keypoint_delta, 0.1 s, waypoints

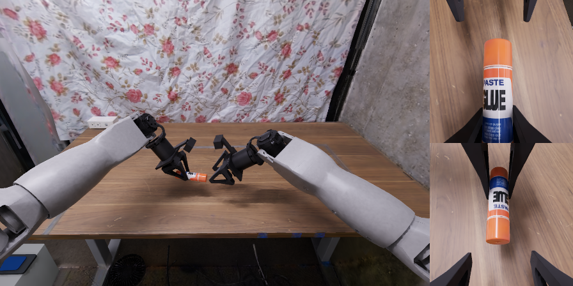R 0 445 536, -77 62 14, 19 1 98, 57. L -97 463 551, 57 82 -12, -19 0 -98, 26. Base. Camera 549, 0 52 85, 100 0 0

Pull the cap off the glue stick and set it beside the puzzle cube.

R499500501500500493501500502 L500500500505500525495500475 B500500500
